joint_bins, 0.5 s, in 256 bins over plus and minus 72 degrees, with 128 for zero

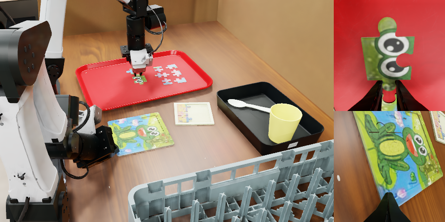R joints 74 88 11 32 31 -21, 155 -2 18, 64 45 -62, 76 -31 57, 0. L joints 23 107 63 -46 -1 114, 292 368 18, -1 0 -100, -100 3 1, 16. Camera 101 -631 570, 23 78 -58, 96 -28 0

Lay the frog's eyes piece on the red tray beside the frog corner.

128 128 128 127 128 128 0 128 117 129 127 128 128 63
